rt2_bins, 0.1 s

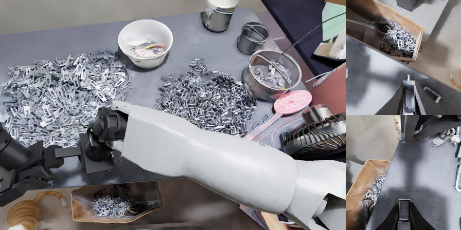R 396 159 39, -25 55 -80, 93 35 -5, 14. L 368 255 39, -35 -29 -89, -47 88 -10, 13. Camera 302 -55 559, 42 -4 -91, -3 -100 3

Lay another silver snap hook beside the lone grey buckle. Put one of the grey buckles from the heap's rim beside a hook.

0 128 128 125 128 128 126 233 129 128 126 128 128 123 234
